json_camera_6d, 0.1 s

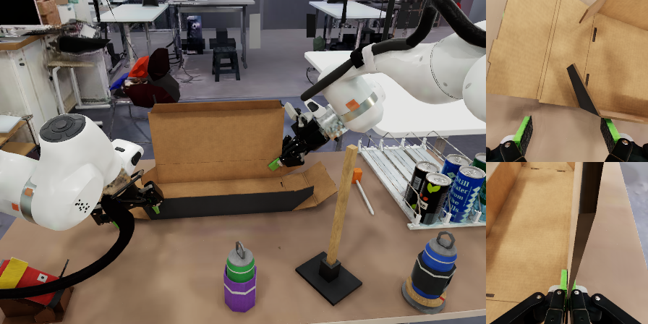R 88 8 989, -78 58 24, -15 -54 83, 4. L -249 131 816, 8 55 83, 93 -34 13, 84. Camera 564, 0 -86 -52
{"right": {"position": [0.088, 0.008, 0.989], "rotation": [-0.612, -0.609, -0.505, -0.148, -0.539, 0.829], "gripper": 0.004}, "left": {"position": [-0.249, 0.131, 0.816], "rotation": [-0.360, -0.763, 0.537, 0.929, -0.345, 0.132], "gripper": 0.084}}

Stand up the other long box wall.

{"right": {"position": [0.089, 0.014, 0.987], "rotation": [-0.614, -0.604, -0.508, -0.163, -0.532, 0.831], "gripper": 0.000}, "left": {"position": [-0.256, 0.135, 0.819], "rotation": [-0.354, -0.750, 0.558, 0.918, -0.394, 0.053], "gripper": 0.084}}
